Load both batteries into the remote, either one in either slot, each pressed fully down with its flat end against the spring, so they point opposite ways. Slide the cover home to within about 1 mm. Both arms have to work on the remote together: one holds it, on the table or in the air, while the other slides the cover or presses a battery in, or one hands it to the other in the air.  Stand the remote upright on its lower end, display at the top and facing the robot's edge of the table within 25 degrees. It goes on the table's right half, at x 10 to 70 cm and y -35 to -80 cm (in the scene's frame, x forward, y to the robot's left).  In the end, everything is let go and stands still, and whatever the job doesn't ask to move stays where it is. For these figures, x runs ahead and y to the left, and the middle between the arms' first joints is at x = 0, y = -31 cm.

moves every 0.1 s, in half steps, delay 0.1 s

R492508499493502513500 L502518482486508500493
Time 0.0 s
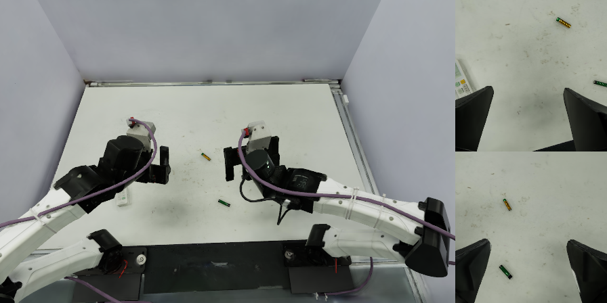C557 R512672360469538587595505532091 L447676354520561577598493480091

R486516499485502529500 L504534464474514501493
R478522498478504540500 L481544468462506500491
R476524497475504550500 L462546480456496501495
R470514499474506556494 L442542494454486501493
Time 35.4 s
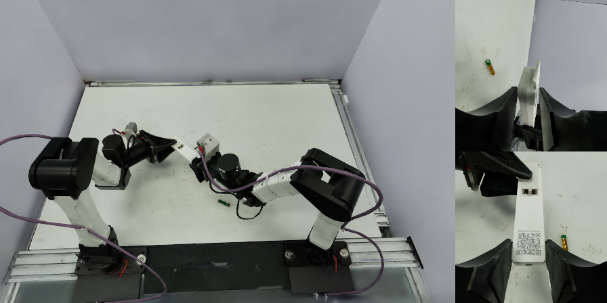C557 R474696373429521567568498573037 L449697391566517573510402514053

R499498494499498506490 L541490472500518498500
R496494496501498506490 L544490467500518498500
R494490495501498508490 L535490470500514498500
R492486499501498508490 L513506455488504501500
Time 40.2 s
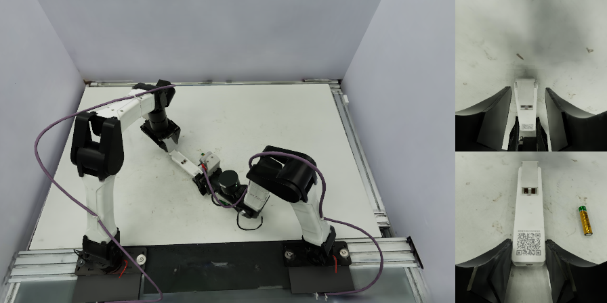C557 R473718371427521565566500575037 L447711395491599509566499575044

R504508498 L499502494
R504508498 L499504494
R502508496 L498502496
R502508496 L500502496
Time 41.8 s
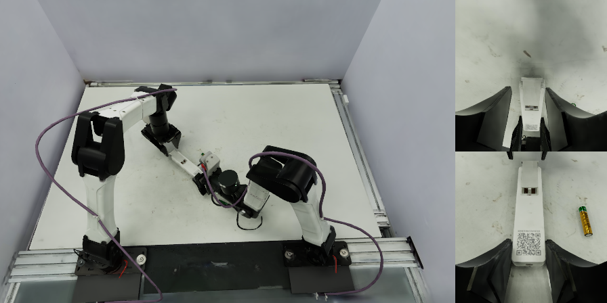C557 R473718371427521565566500575037 L447714392491599505566502575044

L499518514
L499520514
L499518514
L499514512
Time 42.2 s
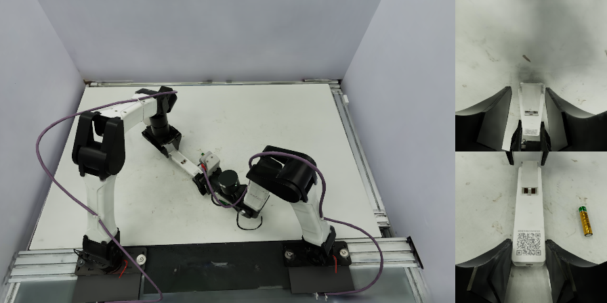C557 R473718371427521565566500575037 L447717392491599505566502575044

R502496500 L499508514
L499504512
R502496500 L499502512
R502496500 L499502512
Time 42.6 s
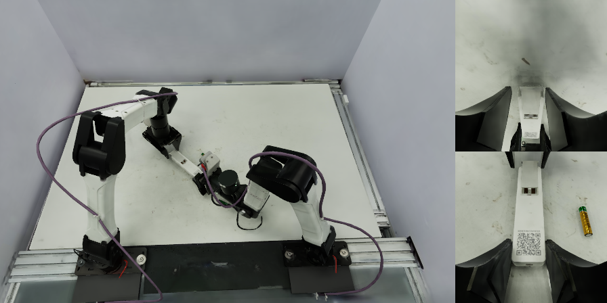C557 R473718371427521565566500575037 L447717392491599506566501575044

R502496500 L497502510
R502496500 L497502506
R502496500
R502496500
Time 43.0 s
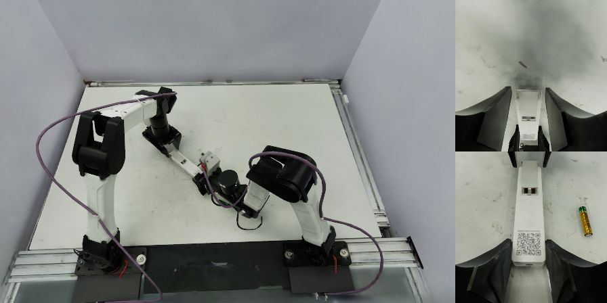C557 R473718371427521565566500575037 L447718393492599507565500576044

hold
R502496500
R502496500 L500498500498500500467
R502496500 L500498500500500500467
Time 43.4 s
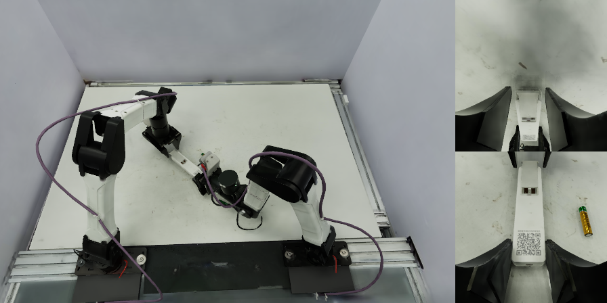C557 R473718371427521565566500575037 L447718393492599507566500575035

R502496500 L500498500500500500477
R500496500 L500498500500500500490
R500496500 L500498500500500500490
R500496500 L500498500498500500490
R502496500
R502496500
R502496500
R502496500
R502496500
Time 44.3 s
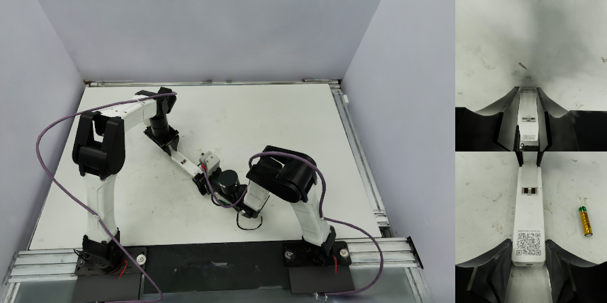C557 R473718371427521565566500575037 L447718393492599507566500575022

hold
R500496498
R500496500
R502496500 L493496507
R502496500 L486492515
R502496500 L484480516
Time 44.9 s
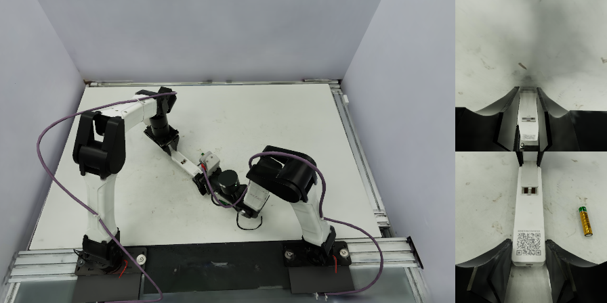C557 R473718372427521565566500575037 L446718394492599507566500575022

R502496500 L486470515
R502496500 L490456503
L493448487
R500496498 L479456455
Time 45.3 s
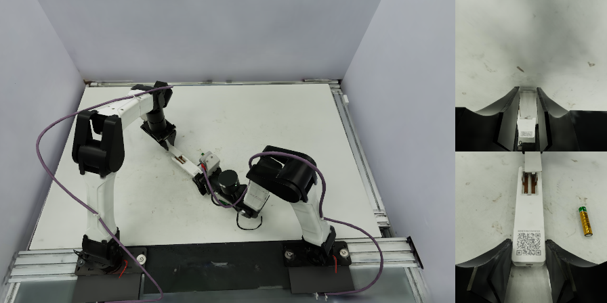C557 R473718372427521565566500575037 L444714397492599507565500576022

R502496500 L467458434
R502496500 L468462440
R502496500 L466468438
R502496500 L470480444506504499490
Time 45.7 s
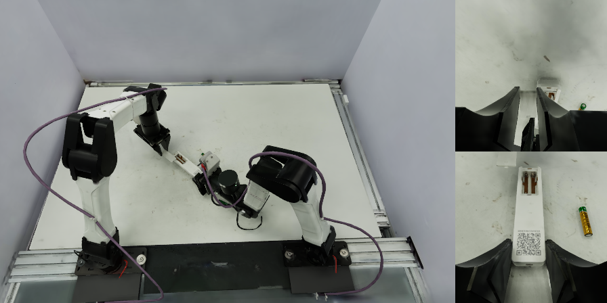C557 R473718372427521565566500575037 L439710388491600505565502576022

R502496500 L474496447
R502496500 L483510470
R502496500 L495522493510502497490
R502496500 L498532498508502499490
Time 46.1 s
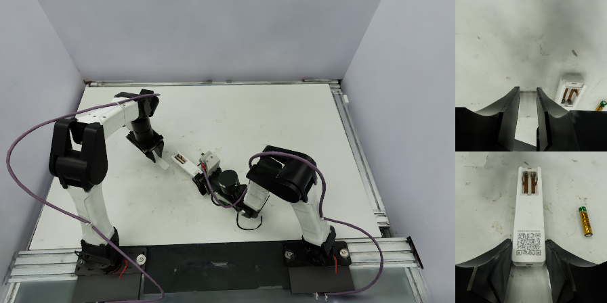C557 R473718372427521565566500575037 L436712381491600502566504575022

R502496500 L500522500508502499490
R502496500 L501516506510502499490
R502496500 L502518504508500499490
R502496500 L500522500
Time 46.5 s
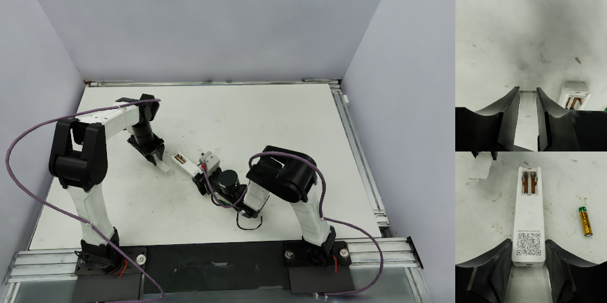C557 R473718372427521565566500575037 L436716381491600504566503575022

L500520500
R502496500 L500522500
R502496500 L500524498
R502496498 L500528496
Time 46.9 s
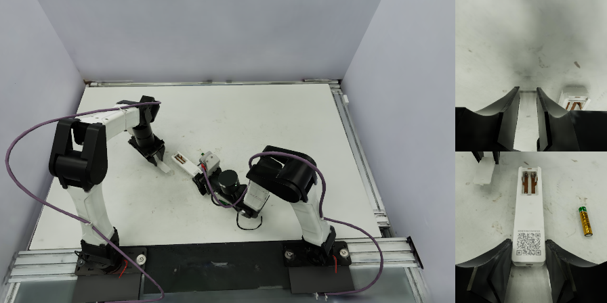C557 R473718372427521565566500575037 L436717381492600506566501575022

R500496498 L500526496
R502496498 L501522494
R502496500 L501516494
R502496500 L499514494
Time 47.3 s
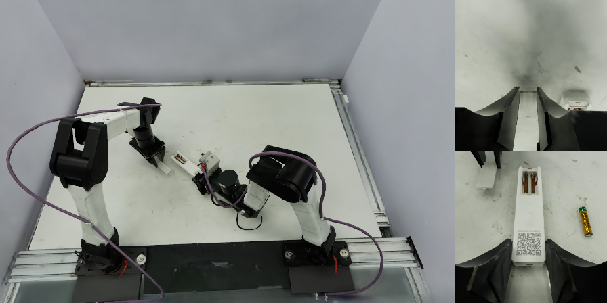C557 R473718372427521565566500575037 L436719382492599506566501575022

R502496500 L499512492
R502496500 L499512492
R502496500 L499510492
R502496500
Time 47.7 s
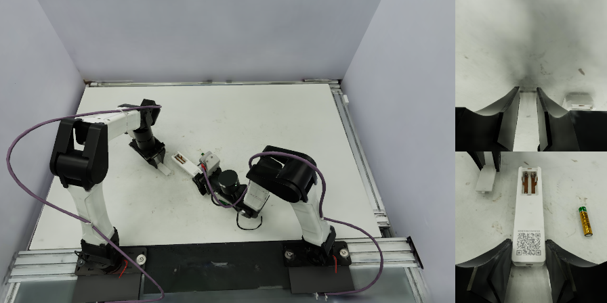C557 R473718372427521565566500575037 L435721380492600505566502575022

R502496500
R502496500
R502496500 L502496502
R502496500
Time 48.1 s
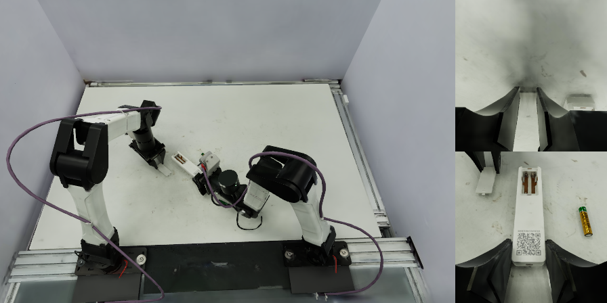C557 R473718372427521565566500575037 L436721381492599506566501575022

R502496500
R502496498
R502496498
hold
R502496500
R502496500
hold
R502496500
R502496500
R502496500
R502496500
R502496498
R502496498
R500496498
R502466498 L500498502502500500514
R504436498 L500498502502500500514
R504410500 L500498502502500500512
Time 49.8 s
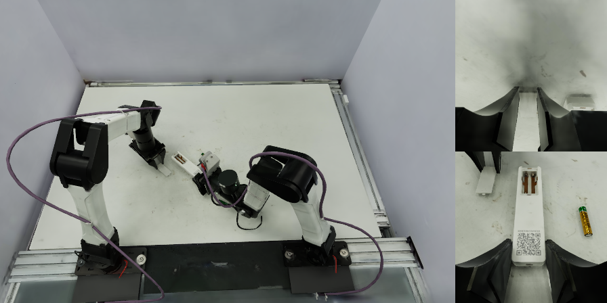C557 R474718371428525564566499575037 L436721381492599506566501575034

R502388500
R496368504505502511490
R491356507508502515490
R497342526510506517490 L498466500
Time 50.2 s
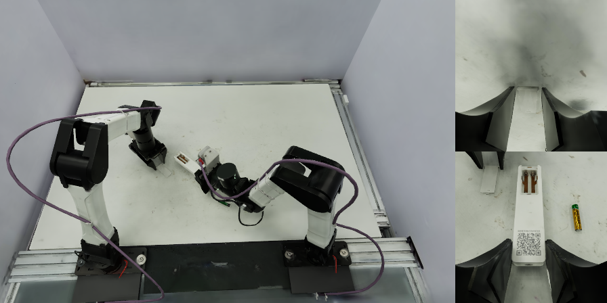C557 R477710369430533563566497575036 L436721381492599506566501575035

R508336541512510519490 L498434500
R528364559512518519490 L513424493
R544394577512524519490 L526426485
R553420584512526519490 L534444467496498500500
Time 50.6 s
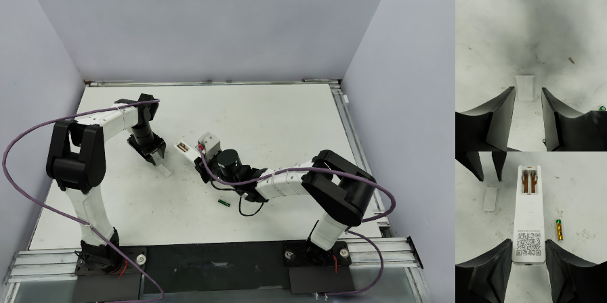C557 R480697374433533567570497571036 L436711382492599510566497575035

R555428584512526519490 L555470452492496501500
R551416584518526522490 L570486445492494501500
R549406586522526524490 L579496442494492501500
R527402567523518527490 L555502456494494501500
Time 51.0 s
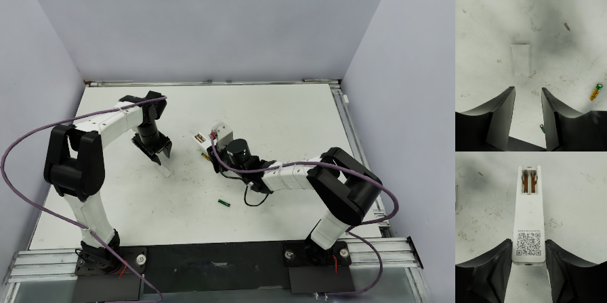C557 R492701384444539574579496562036 L447706376493599509566498575035

R531398568525518527490 L552508451494490501500
R537396570525520527490 L552512449492490501500
R550396580527524525490 L565514439492490503500
R535394566527518525490 L554510447494494503500
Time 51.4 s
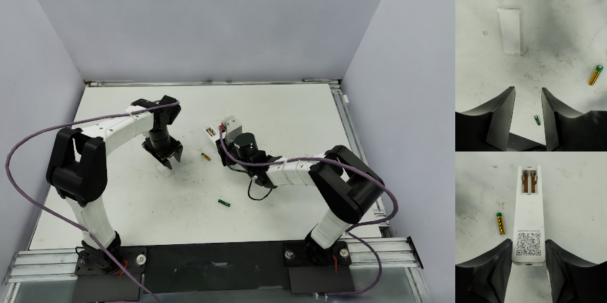C557 R501701391452539578584496554036 L456706371493599509564498577035

R535396564529518525490 L552510447494492503500
R541400565530520523490 L550512447494488503500
R556404574530524523490 L559512442494488503500
R541404565530520523490 L546512449494492503500
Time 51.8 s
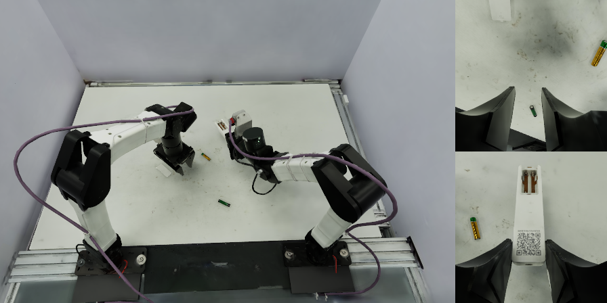C557 R509701397459539583589496545036 L466706365494599509562497578035

R544410563532518522490 L548512449494490503500
R545414563532520522490 L548512449493488505500
R563420571532524520490 L563512442493488505500
R547420563532520520490 L552512451493492505500
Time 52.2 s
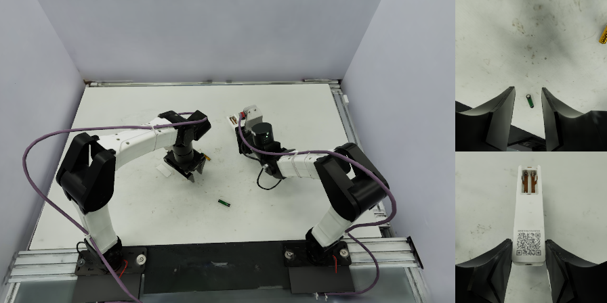C557 R518700402467539586593496537036 L475706358493599509560497580035

R521422549532512518490 L553512457494492503495
R498424534530504517490 L554516462493490505495
R491424531530502517490 L565520453493490505500
R491424529530502517490 L555522458491492507500
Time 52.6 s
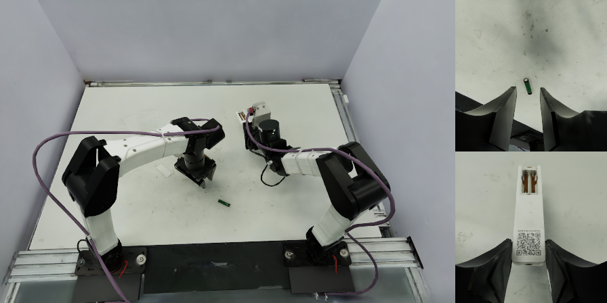C557 R522700405471538588594497533036 L485705353495599510558495581031

R493424529530502517490 L551524455491492507500
R493428527529502515490 L544522463491490507500
R493436525525502515490 L546524461493490507500
R494444519521502512490 L547524459493494507500
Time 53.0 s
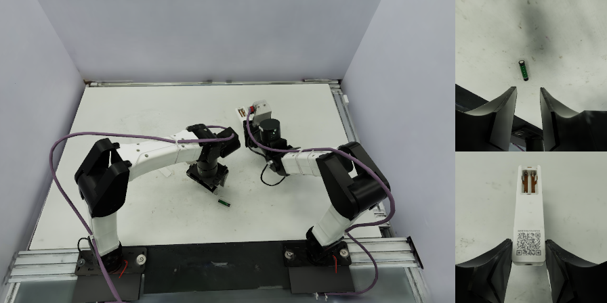C557 R522697406470532590595498532036 L494705348495599509556495583031

R494452515519502510490 L532524465493494507500
R495460512515502508490 L516534478493494509500
R497468508512502505490 L505540487493496509500
R500480504506502503490 L501546486491498509500
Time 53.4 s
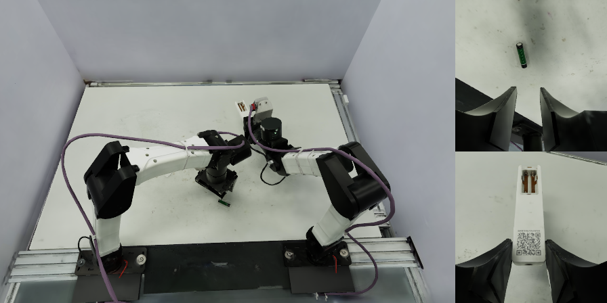C557 R521693408469525592595499532036 L498706345495599509554495584031

R500488502 L503546486493500507500
R500494500 L505546487493500507500
L505548487493500505500
L504552484493500507500
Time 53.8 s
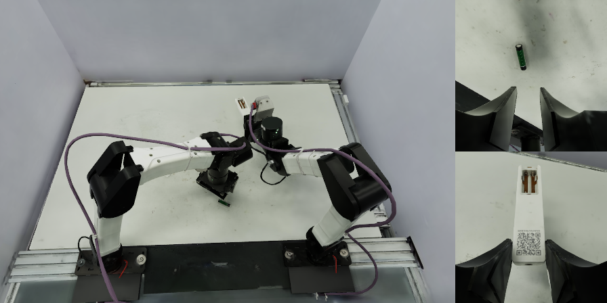C557 R521691409470524592595499531036 L499708345494599509553496585031

L500552484493500507500
L498546484493502507500
L496542483493502507500
L496538485493502507500
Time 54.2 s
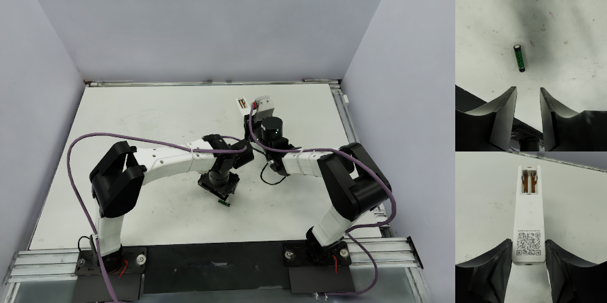C557 R521691409470524593595499531036 L500709344495599509553495585031

L494538485493502509500
L494538485493502509500
R500504498 L494534485493502509500
R500504498 L495522489495500506500
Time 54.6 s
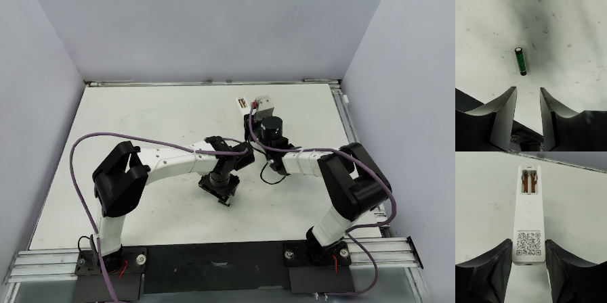C557 R521691409470524592595499531036 L500713343491599507554499584031

L498506496
hold
L502496500
L502496500
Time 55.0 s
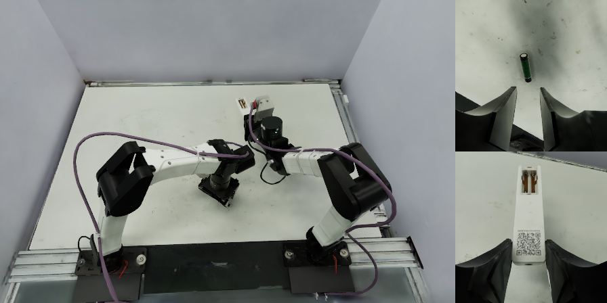C557 R521691409470524592595499531036 L499715342491599506553500585031

L500496500
L502496500
hold
L500496500
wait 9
L500508502500502500500
L498518502
L498526502500504500500
L498530500
L500524502500506498500
L502524502500506500500
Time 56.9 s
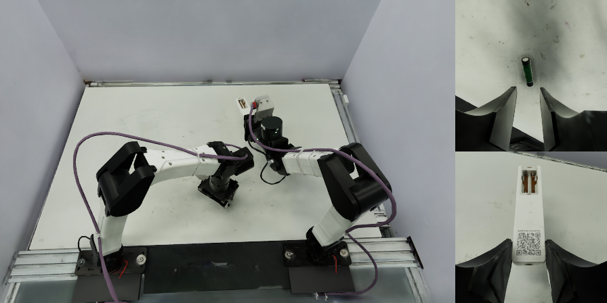C557 R521691409470524592595499531036 L499717342491599506553500585031

L502526502500506500500
L502528502
L500530500498506502500
L498526500498506502500
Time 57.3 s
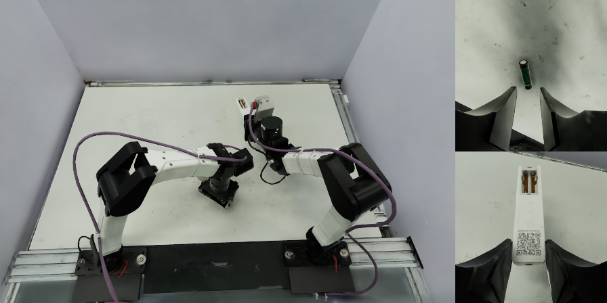C557 R521691409470524592595499531036 L499719342492599507554498584031

L498524500498506502500
L496524498498506504500
L496522500498504504500
L496520500498504504500
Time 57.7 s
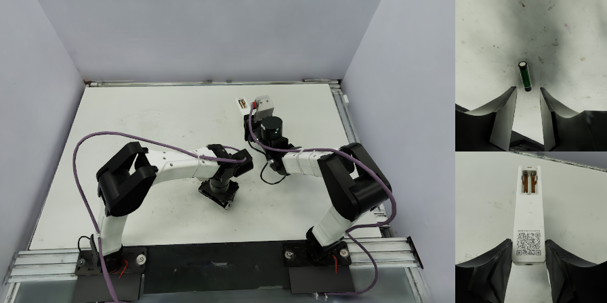C557 R521691409470524592595499531036 L500719342493599507554498584031

L496520500498504504500
L496518500498504504500
L496514500
L498506500
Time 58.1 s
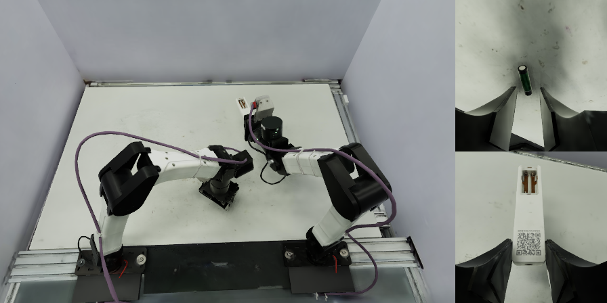C557 R521691409470524592595499531036 L499721342492599506556499583031

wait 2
L498504500
L498508500
L498508500
L498508500
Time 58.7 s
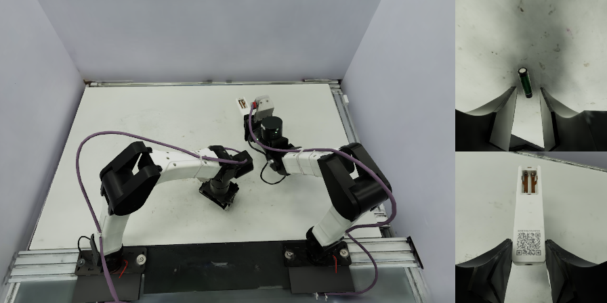C557 R521691409470524592595499531036 L499722342492599506556500583031

L498508500
L496508500
L496508500
L496508500
L496508500
L496508500
L496502500
L496498500
L496498500500500502469
L498498500502500502469
L498498500500500502480
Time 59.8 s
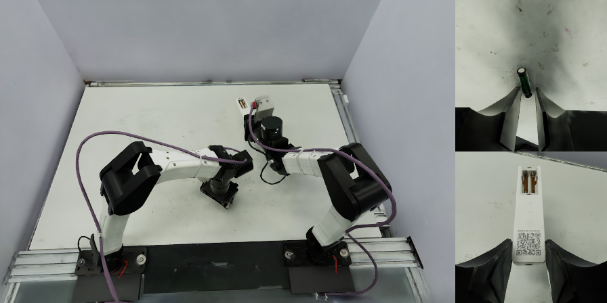C557 R521691409470524592595499531036 L500721342493600506556499583010

L496498500502500502491
L496498500502500504491
L496498500502500504491
L496498500
L496498500
L496498500
L496498502
L494498501
L496498502
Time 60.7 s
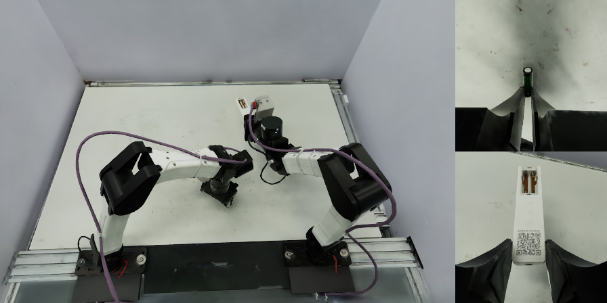C557 R521691409470524592595499531036 L499721342492599506556500583009

hold
hold
hold
L506498501
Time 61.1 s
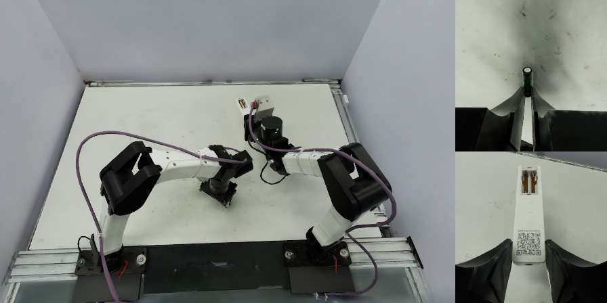C557 R521691409470524592595499531036 L498721343490599506556500583009

L506498501
L506498501
L506498501
L506498501
L506498501
L506498501
L504500502
L504498500
L504498500
L504500500
L504500500
L504500500
L504498500
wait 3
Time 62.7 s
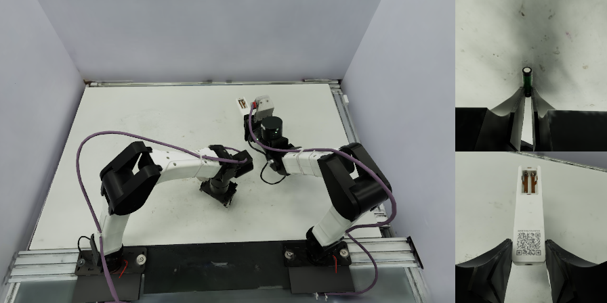C557 R521691409470524592595499531036 L499721343491599507556500583009

L502470500
L500440500
L500438500
L476434514494502495491
L451436527491504493491
L440434536489506491491
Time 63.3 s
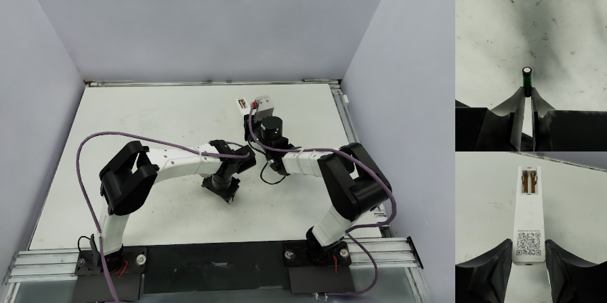C557 R521691409470524592595499531036 L500715345492600506556499583009

R479516488500494500490 L430440551487508489491
R456532475500486500490 L428450549485512486491
R437548465500482500490 L431458547484516484491
R443550470498484500490 L446464532486516484491
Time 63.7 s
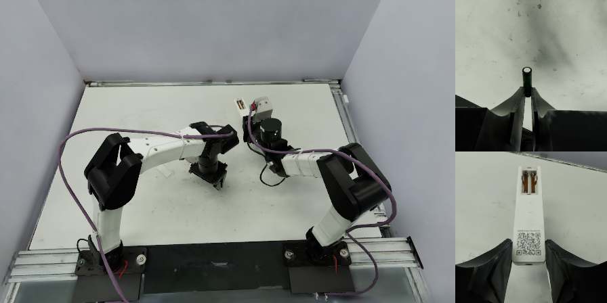C557 R517692406466522591594499535036 L489710356497600502554500584009

R445558472496484498490 L448460533488518483491
R445560470498484498490 L452456535488520481491
R435562465498482500490 L447452545488520479491
R443556468498484500490 L454458537490516483491
